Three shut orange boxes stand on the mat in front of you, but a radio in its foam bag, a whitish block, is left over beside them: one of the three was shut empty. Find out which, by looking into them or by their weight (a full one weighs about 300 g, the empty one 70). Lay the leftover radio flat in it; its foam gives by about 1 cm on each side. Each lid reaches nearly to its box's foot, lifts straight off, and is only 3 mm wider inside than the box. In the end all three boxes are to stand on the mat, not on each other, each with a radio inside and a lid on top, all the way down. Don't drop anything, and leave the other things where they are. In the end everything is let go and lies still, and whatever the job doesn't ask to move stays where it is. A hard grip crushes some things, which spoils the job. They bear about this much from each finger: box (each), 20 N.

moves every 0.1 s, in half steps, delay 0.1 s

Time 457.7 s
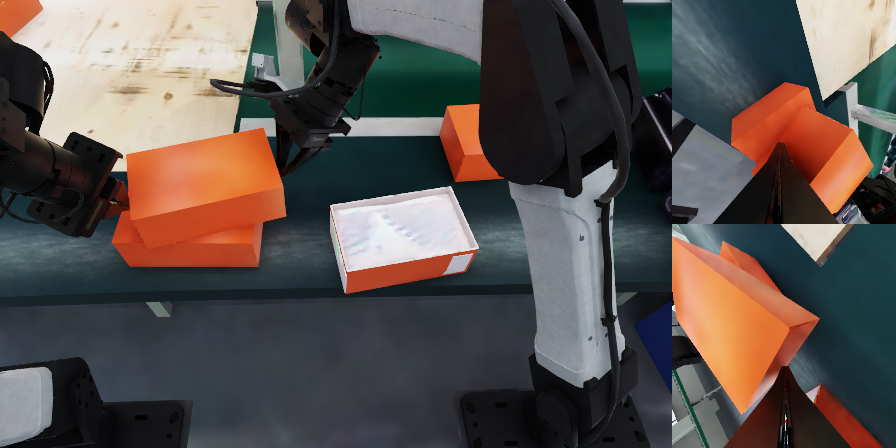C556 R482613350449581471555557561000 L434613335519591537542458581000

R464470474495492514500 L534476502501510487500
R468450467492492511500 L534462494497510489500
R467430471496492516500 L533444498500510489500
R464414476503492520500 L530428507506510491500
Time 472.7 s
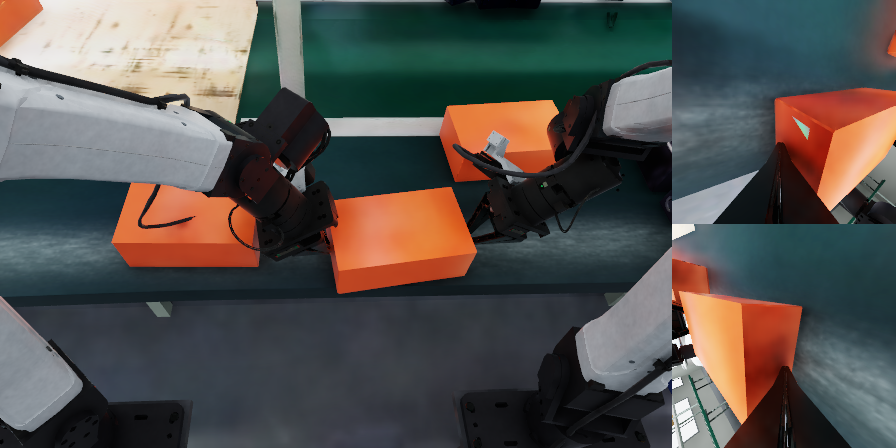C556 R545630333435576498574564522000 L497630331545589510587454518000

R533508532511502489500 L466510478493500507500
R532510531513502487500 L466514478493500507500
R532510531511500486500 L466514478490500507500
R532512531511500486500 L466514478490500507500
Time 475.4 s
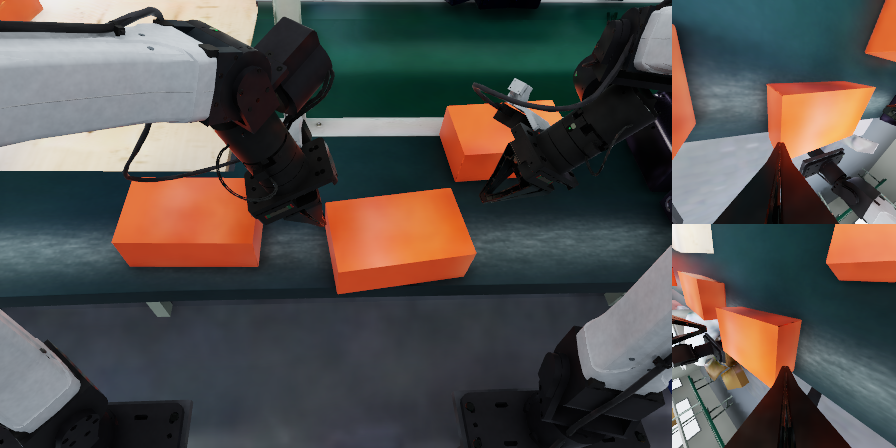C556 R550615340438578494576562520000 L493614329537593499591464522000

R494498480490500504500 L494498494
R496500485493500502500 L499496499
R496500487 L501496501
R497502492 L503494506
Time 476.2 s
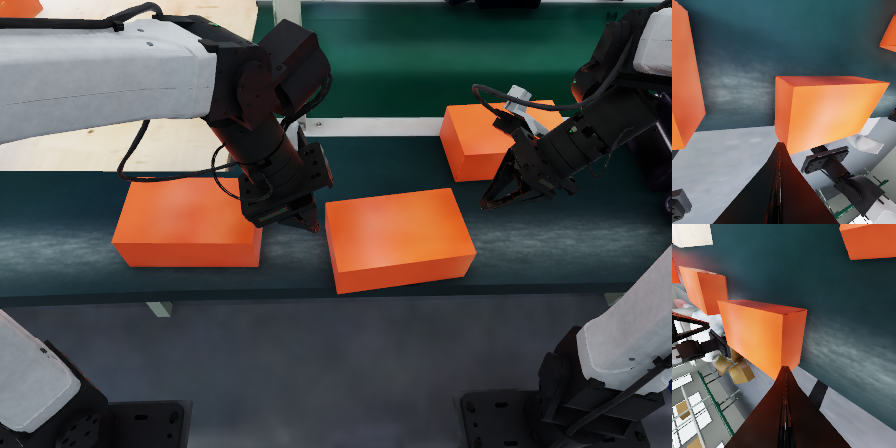C556 R550615337437577491576563517000 L493614328536593497591466523000

R503482500506504494540 L496484501506500506540
R509464503513508487540 L492466500511502508540
R517440505521512478540 L484440502519504515540
R526424505526514470540 L479424499526506519540
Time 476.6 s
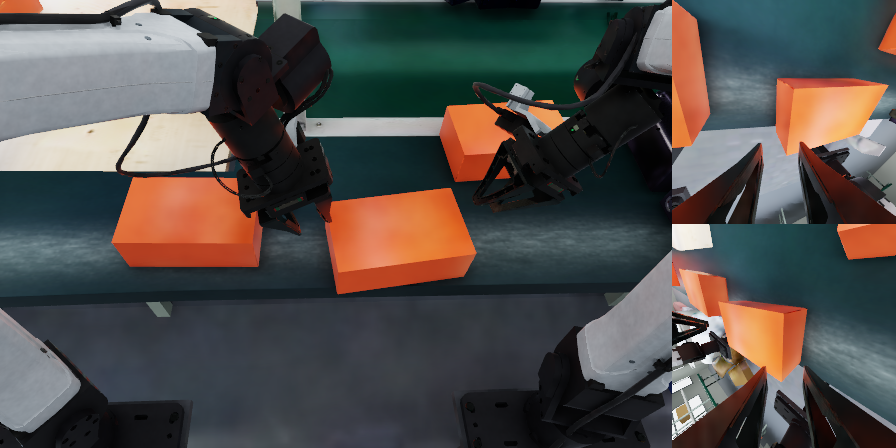C556 R550611337440580496578560517047 L492611330532595500592469522046

R531418505528516466540 L472410495530508521540
R537416511528516463532 L463408492530506524532
R540416514528516463516 L455414492529506525516
R543418513529518461506 L450420491529506528506
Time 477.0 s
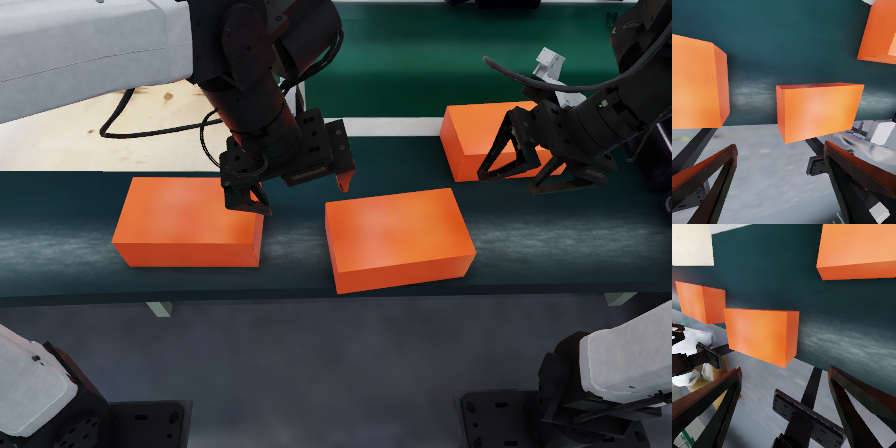C556 R554599337453588511588545517097 L489597330524596513596474514097

R541426512526516464500 L450430491526506525500
R538432512526514467500 L453436491524504524500
R530452515518510476500 L465456493517502517500
R521470515514506483500 L476472493511502511500
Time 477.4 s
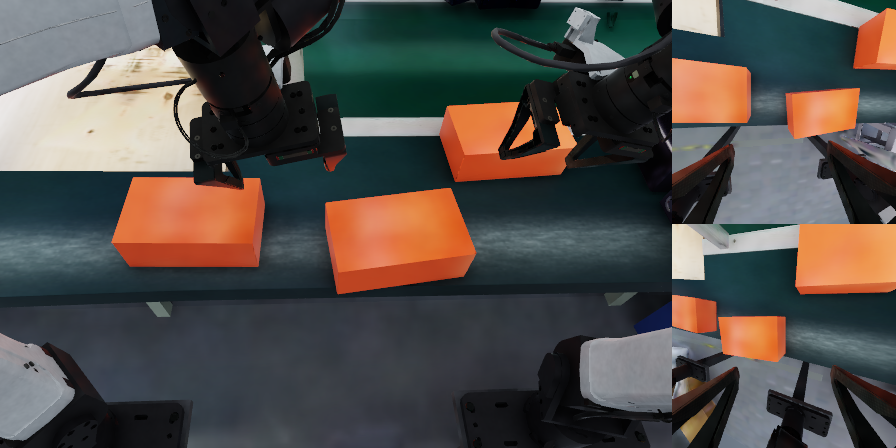C556 R559590336467592522594531515097 L484588330514596523598483510097

R514480514511504489500 L486486495507502507500
R510482515511502491500 L491488494506502503500
R509482517513502493500 L496488496506502500500
R507482515513500493500 L499488496506502500500
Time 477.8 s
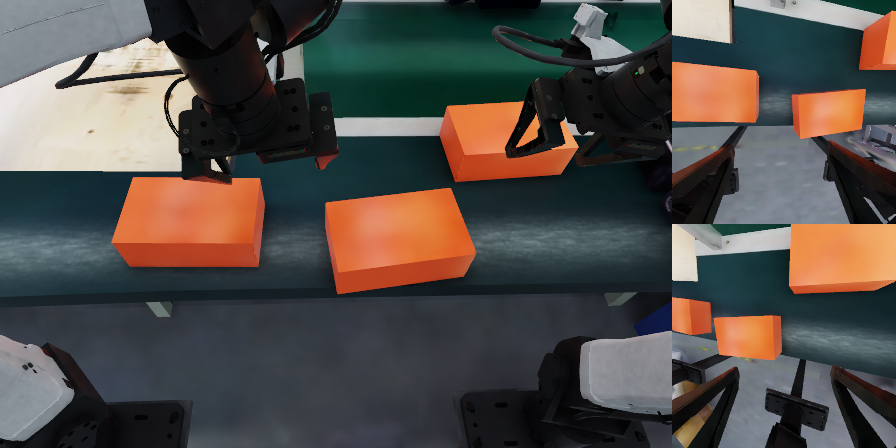C556 R560590336469593522595529513097 L482588329511597523599486510097

R506482517511500494500 L499488496
R504484515510500496500 L500492497
R503490511508500497500 L500496500
R502498507 L499498501
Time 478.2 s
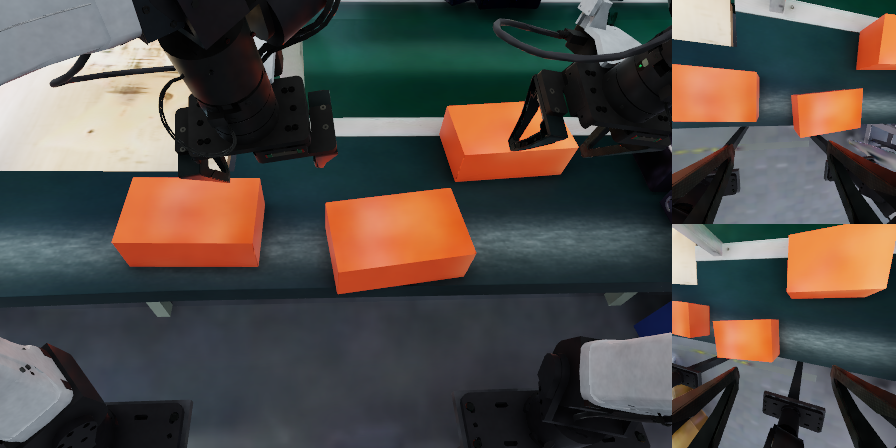C556 R560588338472592526596526514097 L482586329512596525599486508097

hold
hold
R499504499
R499504499
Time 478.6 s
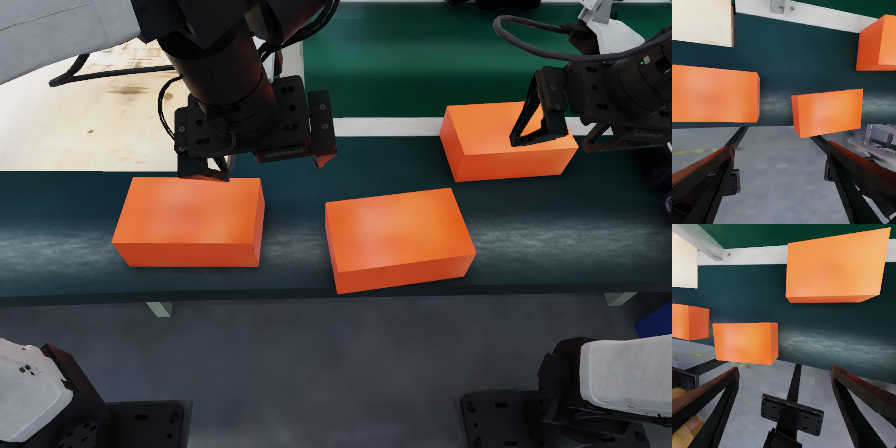C556 R560587339472592528596525515097 L482586329512596525599486508097

R500504497
R500504497
R500504497
R500504497
R500504497
R500504497
R500504497
R500504497
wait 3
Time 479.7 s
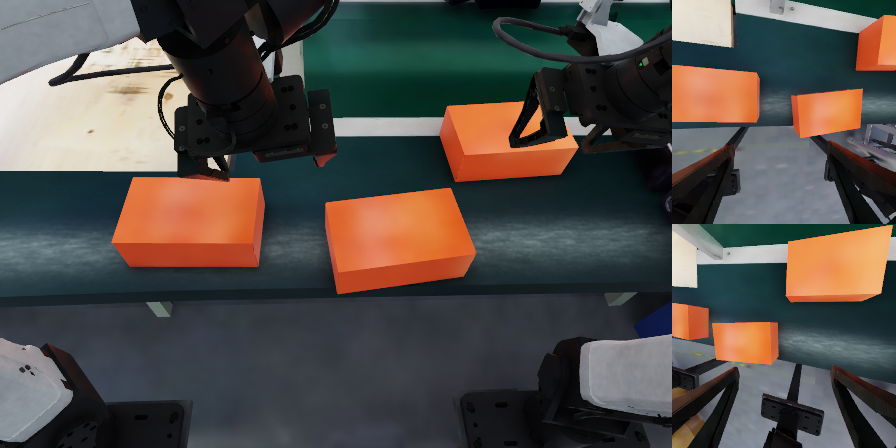C556 R560588338472592527596525515097 L482586329512596526599486508097

hold
hold
hold
hold
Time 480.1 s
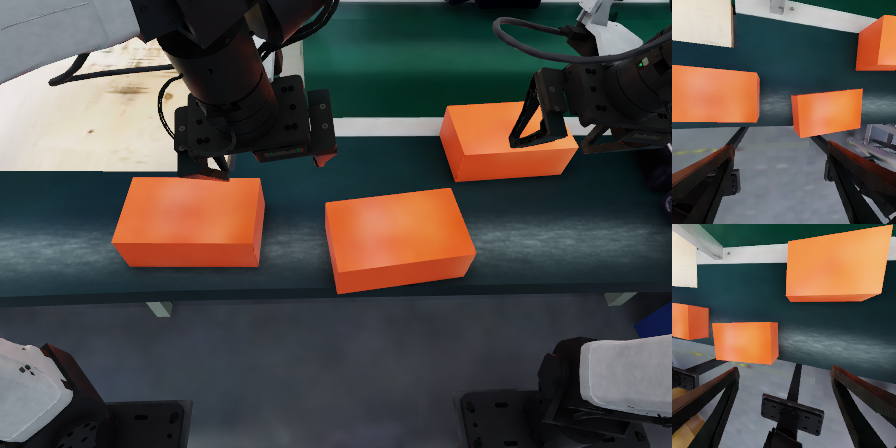C556 R560588338472592527596525515097 L482586329512596526599486508097

hold
hold
hold
hold
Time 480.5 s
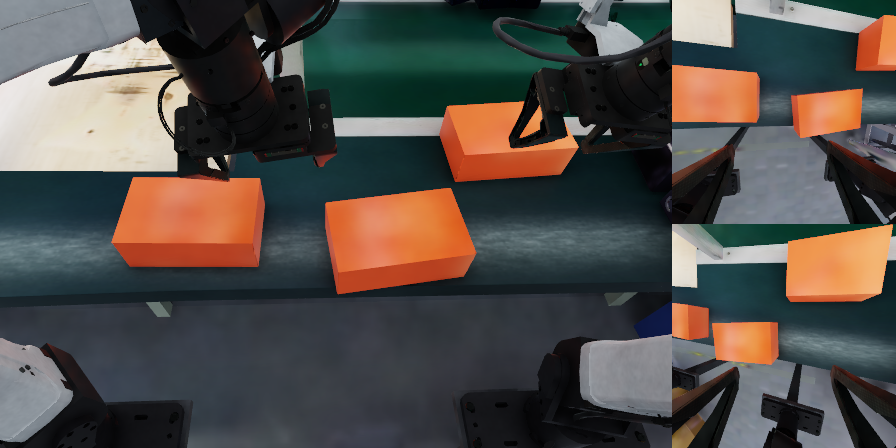C556 R560588338472592527596525515097 L482586329512596526599486508097

done
